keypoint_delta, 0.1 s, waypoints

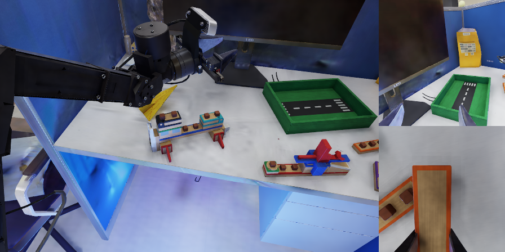R 630 479 429, 10 97 20, 91 0 -42, 31. L 89 251 512, 85 -9 52, 53 14 -84, 53. Camera 536, 2 71 71, 100 -3 0

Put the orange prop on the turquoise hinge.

R458486500510497494458498532 L500499500502501496498500504
